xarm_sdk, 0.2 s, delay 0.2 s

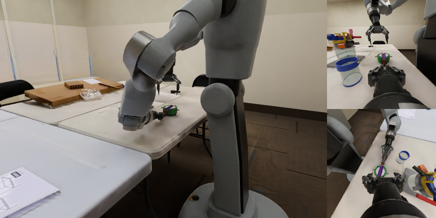R 313 -21 107, -19 42 -89, 93 36 -3, 99. L 285 71 22, 5 -96 -26, -100 -6 0, 11. Camera -246 975 371, 49 -82 -29, -86 -51 0
right.set_servo_cartesian([312.8, -21.2, 106.7, -177.8, -27.3, 110.0])
right.set_gripper_position(824)
left.set_servo_cartesian([284.9, 70.7, 21.7, 179.5, -74.8, -86.2])
left.set_gripper_position(95)

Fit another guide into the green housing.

right.set_servo_cartesian([306.1, -18.9, 95.0, -178.8, -22.8, 113.2])
right.set_gripper_position(833)
left.set_servo_cartesian([285.0, 70.6, 21.6, 179.6, -74.8, -86.4])
left.set_gripper_position(0)
